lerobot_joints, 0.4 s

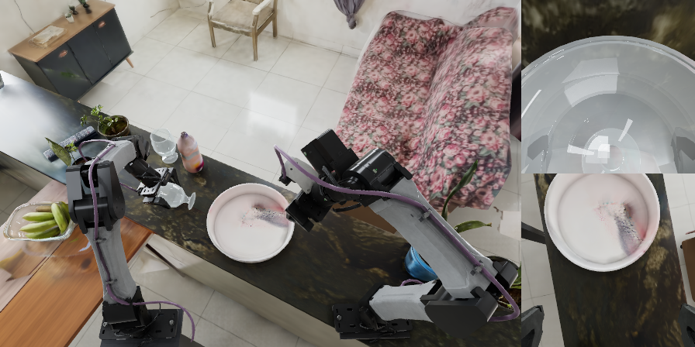R joints 39 75 91 -80 -5 -11, 204 -120 299, 28 35 -89, 78 -62 0, 89. L joints 6 129 97 -68 26 -67, 390 276 40, -12 -45 -89, 96 -26 0, 80. Camera -136 -26 914, 57 0 -82, -2 -100 -2
{"right_j1.pos": 39.4, "right_j2.pos": 75.1, "right_j3.pos": 91.1, "right_j4.pos": -79.7, "right_j5.pos": -5.4, "right_j6.pos": -10.8, "right_grip.pos": 100, "left_j1.pos": 5.8, "left_j2.pos": 129.3, "left_j3.pos": 97.0, "left_j4.pos": -68.4, "left_j5.pos": 25.7, "left_j6.pos": -66.5, "left_grip.pos": 89}

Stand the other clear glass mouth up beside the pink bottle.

{"right_j1.pos": 39.4, "right_j2.pos": 75.1, "right_j3.pos": 91.1, "right_j4.pos": -79.7, "right_j5.pos": -5.4, "right_j6.pos": -10.8, "right_grip.pos": 99, "left_j1.pos": 3.4, "left_j2.pos": 123.0, "left_j3.pos": 97.4, "left_j4.pos": -70.3, "left_j5.pos": 19.8, "left_j6.pos": -67.0, "left_grip.pos": 84}
